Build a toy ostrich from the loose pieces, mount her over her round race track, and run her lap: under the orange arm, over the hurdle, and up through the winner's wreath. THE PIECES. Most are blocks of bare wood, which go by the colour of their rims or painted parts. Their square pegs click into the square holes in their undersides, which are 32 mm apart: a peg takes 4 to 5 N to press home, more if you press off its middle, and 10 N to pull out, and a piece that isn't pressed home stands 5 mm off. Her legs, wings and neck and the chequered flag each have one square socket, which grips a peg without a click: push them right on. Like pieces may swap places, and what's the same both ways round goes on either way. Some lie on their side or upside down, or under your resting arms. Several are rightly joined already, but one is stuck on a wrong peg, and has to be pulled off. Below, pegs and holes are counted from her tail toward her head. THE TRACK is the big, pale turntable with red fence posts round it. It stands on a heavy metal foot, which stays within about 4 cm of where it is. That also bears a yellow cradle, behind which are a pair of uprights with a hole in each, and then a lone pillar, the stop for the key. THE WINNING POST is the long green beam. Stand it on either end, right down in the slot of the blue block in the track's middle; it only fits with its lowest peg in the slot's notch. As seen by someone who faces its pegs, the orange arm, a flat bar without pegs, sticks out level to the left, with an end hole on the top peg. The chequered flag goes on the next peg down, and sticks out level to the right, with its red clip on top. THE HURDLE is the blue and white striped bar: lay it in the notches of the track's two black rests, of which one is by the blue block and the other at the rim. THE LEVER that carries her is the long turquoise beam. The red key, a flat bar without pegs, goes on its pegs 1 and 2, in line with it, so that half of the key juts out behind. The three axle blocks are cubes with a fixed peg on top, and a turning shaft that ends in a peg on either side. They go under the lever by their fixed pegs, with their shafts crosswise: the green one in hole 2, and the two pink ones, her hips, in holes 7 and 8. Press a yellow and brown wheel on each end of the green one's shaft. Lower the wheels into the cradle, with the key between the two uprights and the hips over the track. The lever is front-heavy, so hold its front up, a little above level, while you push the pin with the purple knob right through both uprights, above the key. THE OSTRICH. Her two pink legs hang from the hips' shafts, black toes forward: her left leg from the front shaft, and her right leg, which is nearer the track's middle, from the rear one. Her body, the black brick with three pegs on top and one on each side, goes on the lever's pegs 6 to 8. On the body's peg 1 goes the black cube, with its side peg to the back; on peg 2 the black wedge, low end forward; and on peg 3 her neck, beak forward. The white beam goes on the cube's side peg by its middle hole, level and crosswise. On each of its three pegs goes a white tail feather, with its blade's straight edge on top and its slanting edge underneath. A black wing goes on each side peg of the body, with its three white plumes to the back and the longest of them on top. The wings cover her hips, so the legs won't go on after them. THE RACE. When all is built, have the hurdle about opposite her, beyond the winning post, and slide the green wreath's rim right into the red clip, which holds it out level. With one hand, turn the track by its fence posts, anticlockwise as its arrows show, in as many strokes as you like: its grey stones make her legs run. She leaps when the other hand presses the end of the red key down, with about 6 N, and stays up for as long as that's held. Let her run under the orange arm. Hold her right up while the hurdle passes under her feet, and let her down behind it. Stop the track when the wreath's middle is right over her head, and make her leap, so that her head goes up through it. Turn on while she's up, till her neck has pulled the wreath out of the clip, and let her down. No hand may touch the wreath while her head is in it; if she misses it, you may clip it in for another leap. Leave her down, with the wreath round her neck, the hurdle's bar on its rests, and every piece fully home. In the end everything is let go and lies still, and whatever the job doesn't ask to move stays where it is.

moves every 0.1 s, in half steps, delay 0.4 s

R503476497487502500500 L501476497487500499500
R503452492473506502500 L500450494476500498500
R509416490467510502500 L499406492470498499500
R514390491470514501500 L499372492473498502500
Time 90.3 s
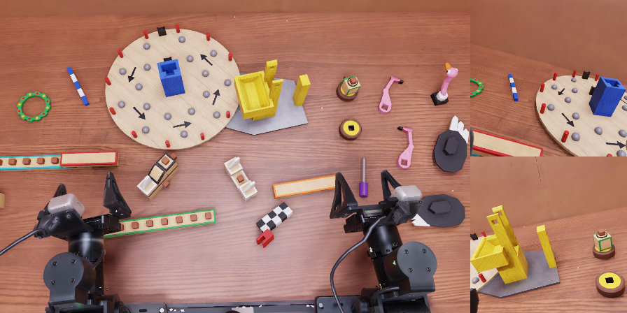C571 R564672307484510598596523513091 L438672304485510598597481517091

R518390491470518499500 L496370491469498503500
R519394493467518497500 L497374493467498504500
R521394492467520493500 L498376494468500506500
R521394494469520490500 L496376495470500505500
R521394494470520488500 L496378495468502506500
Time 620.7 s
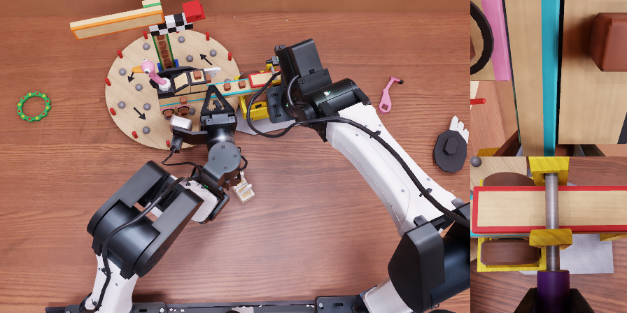C571 R529678348486586549597503523017 L494681355485499599510401501027

R497486510
R497486510
R497486510
R497486510
R497486510
R497488510
R499488509
R499488509
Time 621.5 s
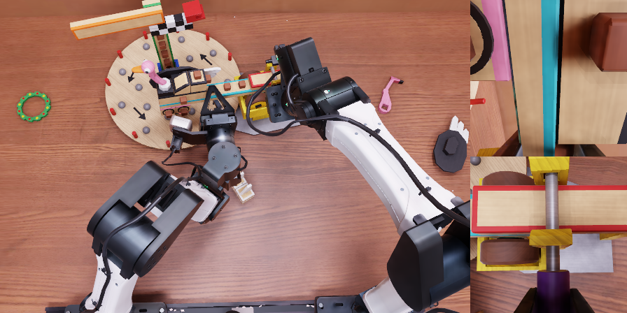C571 R529678348486586548597503523017 L494681355485499599510401501027

R499486509
R497486510
R497488514
R496488517
R495488521
R495490526
R493490528507502502490
R491490533508502503490
R493490533508502503490
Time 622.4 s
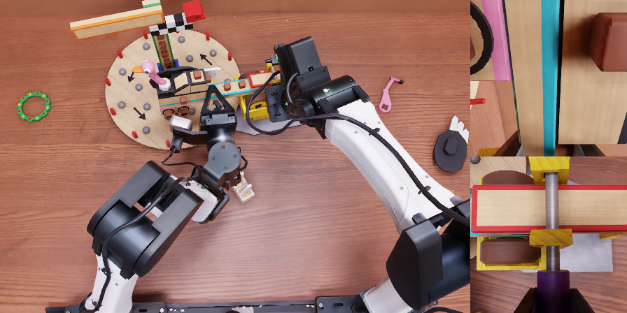C571 R529678348487587547597502523017 L494681355485499599510401501027

R493490533510502503490
R493488533510502505490
R492490531510502505490
R492488531512502504490
R492490531510502505490
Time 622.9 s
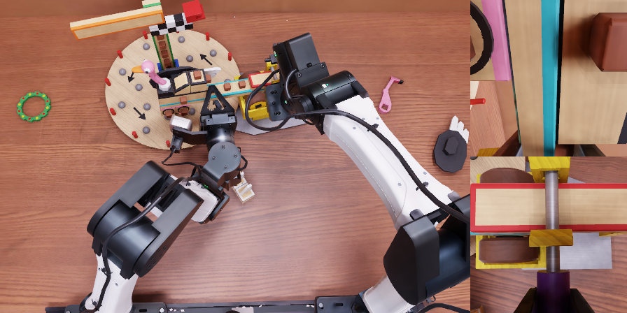C571 R529678348487588545597502523017 L494681355485499599510401501027

R492490531510502505490
R493488533512502504490
R490488531512502504490
R492490531510502505490
R492488531512502504490
R493490533512502504490
R492490531510502505490
R494480536512502504490
R497470542514504503490
R494466553516504503490
R492464563519504506490
R492464563522504507490
R493464560524504506490
R493464560524504506490
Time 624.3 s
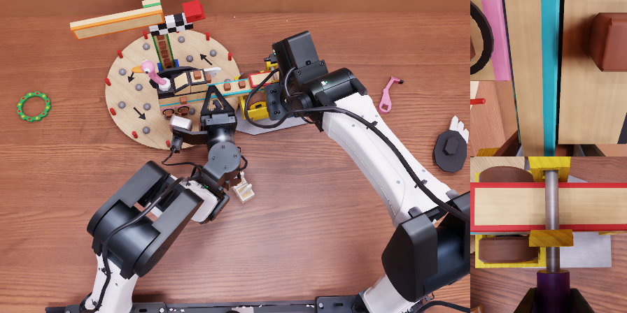C571 R529678348488589543597501523017 L494681355485499599510401501027

R499466530516504503490
R501472525514504503490
R500476522514504503490
R500480517511504502490
R500484513509502501490
